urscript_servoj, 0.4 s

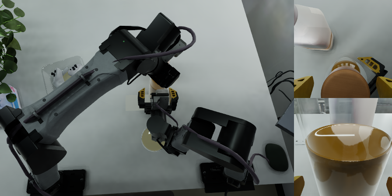R joints 60 119 31 75 61 11, 308 -64 72, 99 -3 -12, -3 -100 1, 93. L joints -49 116 118 -62 0 0, 328 -69 216, 33 -38 -86, -76 -65 -1, 73. Camera 47 5 719, 34 -4 -94, -5 -100 3
servoj([1.0480, 2.0779, 0.5387, 1.3064, 1.0665, 0.1909]) # right
rq_move(2) # right
servoj([-0.8560, 2.0310, 2.0631, -1.0770, 0.0036, 0.0039]) # left
rq_move(58) # left

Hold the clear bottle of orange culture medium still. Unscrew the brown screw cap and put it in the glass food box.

servoj([1.0330, 2.0818, 0.5316, 1.3302, 1.0308, 0.1582]) # right
rq_move(0) # right
servoj([-0.8575, 2.0329, 2.0389, -1.0788, 0.0021, 0.0032]) # left
rq_move(60) # left
